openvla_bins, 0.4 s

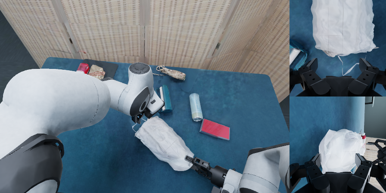R 198 292 740, -75 -20 63, -37 -66 -65, 70. L 6 96 816, 7 58 81, -73 58 -35, 85. Camera 853, 0 -52 -85

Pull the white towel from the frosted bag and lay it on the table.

123 127 131 128 128 128 210 129 137 140 128 128 128 255
